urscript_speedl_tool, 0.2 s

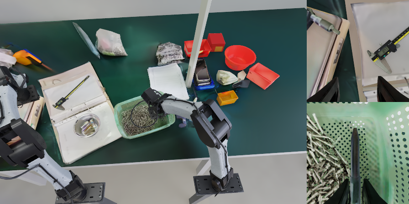R 13 843 507, 0 91 41, 96 -12 27, 17. L -593 679 499, -20 87 45, 92 1 40, 45. Camera 882, -2 82 57, 100 2 0

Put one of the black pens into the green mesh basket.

speedl(in_tool([0.001, -0.003, -0.001, 0.01, 0.00, 0.01]), a=5) # right
rq_move(197) # right
speedl(in_tool([0.000, 0.000, 0.000, 0.00, 0.00, 0.00]), a=5) # left
rq_move(136) # left
